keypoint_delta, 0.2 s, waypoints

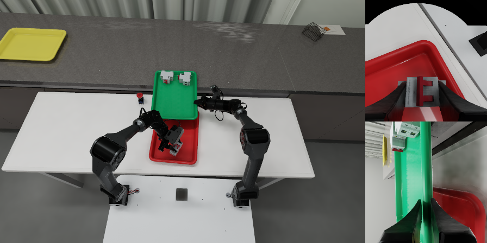R 98 882 609, -81 44 39, 47 88 -1, 11. L -12 906 359, 53 81 -25, -49 5 -87, 43. Camera 1001, 2 87 48, 100 -2 0

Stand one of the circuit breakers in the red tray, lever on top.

R502500500506510501496491501 L499502500521498537478502462
